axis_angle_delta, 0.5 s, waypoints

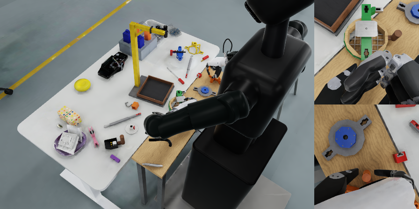R 303 -252 58, 10 32 -94, 93 -36 -2, 26, tips -15 120 192, -16 174 200, -26 128 150, -48 134 143, -69 139 137. L 263 62 87, 37 -34 -86, -67 -75 1, 32, tips 57 129 192, 60 184 201, 60 135 146, 80 139 136, 101 145 128. Camera -145 775 1143, 40 -48 -78, -77 -64 0

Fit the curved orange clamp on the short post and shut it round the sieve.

right position: -0.9 -1.9 -0.2; rotation: -0.54 0.23 -0.81 3.6; gripper: 3.2; thumb: 0.0 0.1 0.0; index: 0.0 0.0 0.0
left position: 0.0 0.0 0.0; gripper: 3.6; thumb: 0.0 0.0 0.0; index: 0.0 0.0 0.0
